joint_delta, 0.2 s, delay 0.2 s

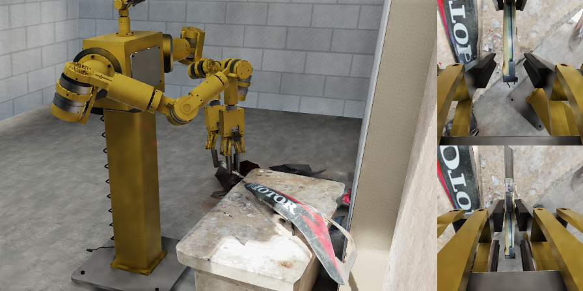R joints -25 100 58 -58 22 119 94, 413 -75 179, 6 -6 -100, -70 -71 0, 17. L joints 11 96 -5 -92 -62 89 -66, 353 -15 168, 23 -25 -94, -71 -70 1, 45. Camera 941 -1677 886, -32 88 -34, 94 34 0

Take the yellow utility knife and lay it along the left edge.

R500500500500500500500483 L500500500500501501500455
